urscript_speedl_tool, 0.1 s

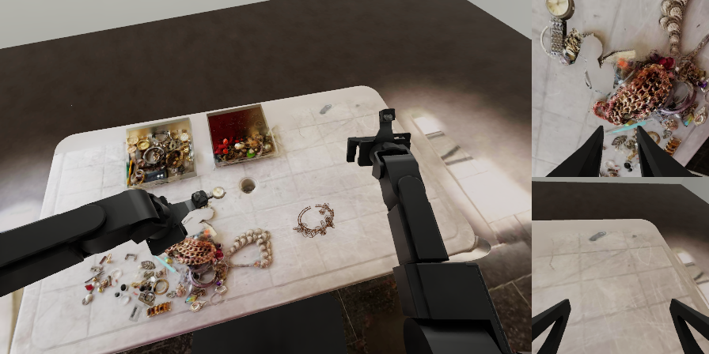R 289 500 405, 7 50 86, 99 -15 0, 99. L -198 536 158, 5 99 11, 55 6 -83, 32. Base. Camera 650, 1 87 50, 100 -1 0

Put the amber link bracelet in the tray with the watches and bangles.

speedl(in_tool([0.000, 0.000, 0.000, 0.00, 0.00, 0.00]), a=5) # right
rq_move(2) # right
speedl(in_tool([-0.140, 0.092, -0.018, -0.05, -0.10, 0.27]), a=5) # left
rq_move(172) # left
set_base([0.000, 0.000, 0.00])
